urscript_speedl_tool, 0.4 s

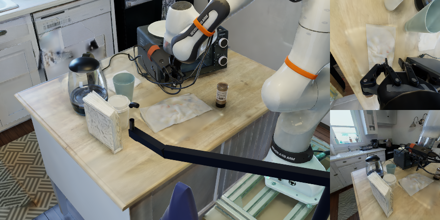R 22 797 1190, -9 99 14, -55 -17 82, 44. Camera 924, 0 62 79, 100 0 0

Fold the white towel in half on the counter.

speedl(in_tool([0.002, 0.000, 0.002, 0.00, 0.00, 0.00]), a=5)
rq_move(128)
